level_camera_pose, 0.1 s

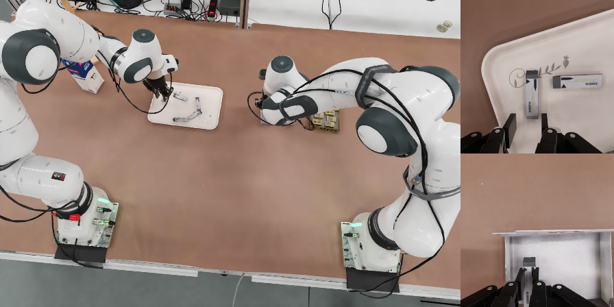R 186 1043 669, 7 98 16, 100 -6 -5, 14. L -282 1046 733, -3 100 2, 92 3 -38, 34. Camera 1085, 2 91 41, 100 -2 0
R547761417507598516600494495014 L430761433497600502592503462034

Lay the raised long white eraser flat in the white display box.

R546765418506598517600495495000 L431765435498600501592502462034
